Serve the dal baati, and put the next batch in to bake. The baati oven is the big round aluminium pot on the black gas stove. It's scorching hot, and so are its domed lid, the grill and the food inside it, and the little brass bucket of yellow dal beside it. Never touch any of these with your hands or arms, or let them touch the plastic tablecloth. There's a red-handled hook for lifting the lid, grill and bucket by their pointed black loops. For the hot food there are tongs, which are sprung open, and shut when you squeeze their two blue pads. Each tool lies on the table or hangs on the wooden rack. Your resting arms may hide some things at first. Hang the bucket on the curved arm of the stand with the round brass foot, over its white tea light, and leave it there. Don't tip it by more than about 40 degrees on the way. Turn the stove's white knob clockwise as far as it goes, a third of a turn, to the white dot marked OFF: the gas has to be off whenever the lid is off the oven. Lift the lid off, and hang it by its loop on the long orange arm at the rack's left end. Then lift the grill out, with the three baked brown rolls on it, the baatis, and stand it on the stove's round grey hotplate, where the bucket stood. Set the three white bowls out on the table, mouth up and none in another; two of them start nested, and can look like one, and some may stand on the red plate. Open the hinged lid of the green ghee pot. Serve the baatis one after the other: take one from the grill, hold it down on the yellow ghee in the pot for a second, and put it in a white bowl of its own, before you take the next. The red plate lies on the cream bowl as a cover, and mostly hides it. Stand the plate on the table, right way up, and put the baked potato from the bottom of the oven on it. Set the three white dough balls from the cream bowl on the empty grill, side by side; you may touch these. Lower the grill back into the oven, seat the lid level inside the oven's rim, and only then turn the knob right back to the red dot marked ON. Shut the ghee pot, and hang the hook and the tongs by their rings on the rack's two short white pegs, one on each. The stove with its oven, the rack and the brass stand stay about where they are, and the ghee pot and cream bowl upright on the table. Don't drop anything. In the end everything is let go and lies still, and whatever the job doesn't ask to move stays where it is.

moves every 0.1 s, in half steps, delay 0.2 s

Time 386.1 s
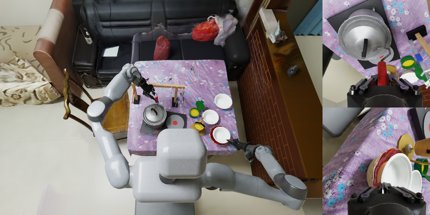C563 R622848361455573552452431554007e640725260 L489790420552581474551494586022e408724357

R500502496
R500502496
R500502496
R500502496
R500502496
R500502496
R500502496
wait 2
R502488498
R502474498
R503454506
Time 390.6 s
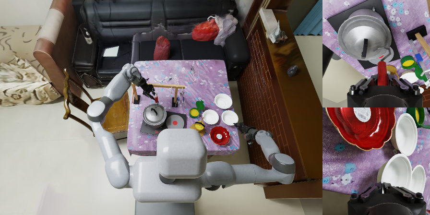C563 R643855397471572563466431564007e642733288 L489790420552581474551494586022e408724357

R500516496498500500517
R500508496498500500517
R500504496500500500513
R500504496
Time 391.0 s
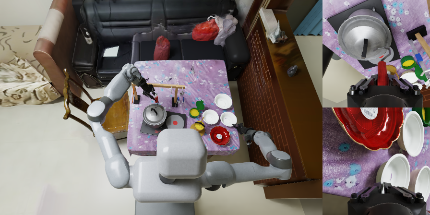C563 R643857397471573563466431564019e642734291 L489790420552581474551494586022e408724357

R500504496
R500504496
hold
hold
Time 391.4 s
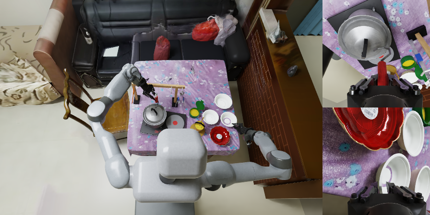C563 R643858397471572563466431564022e642733289 L489790420552581474551494586022e408724357

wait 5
R505486489
R510474479
R512456462500502500510
R510446450502502500510
R491446427502504502507
R473454407502508502500
